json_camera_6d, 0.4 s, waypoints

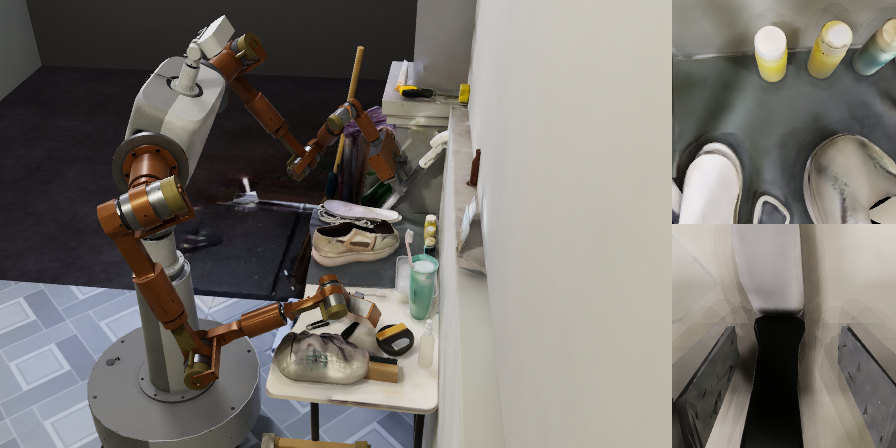R 59 255 1898, 27 43 86, 87 28 -41, 35. L 199 -122 2139, 52 76 39, -19 55 -81, 84. Camera 1300, 0 -83 -56
{"right": {"position": [0.059, 0.255, 1.898], "rotation": [0.413, -0.862, 0.294, 0.869, 0.277, -0.411], "gripper": 0.035}, "left": {"position": [0.199, -0.122, 2.139], "rotation": [0.833, -0.351, -0.428, -0.187, 0.549, -0.815], "gripper": 0.084}}

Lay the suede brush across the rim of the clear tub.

{"right": {"position": [0.060, 0.258, 1.900], "rotation": [0.422, -0.853, 0.307, 0.866, 0.280, -0.414], "gripper": 0.027}, "left": {"position": [0.198, -0.119, 2.139], "rotation": [0.834, -0.348, -0.427, -0.187, 0.550, -0.814], "gripper": 0.084}}
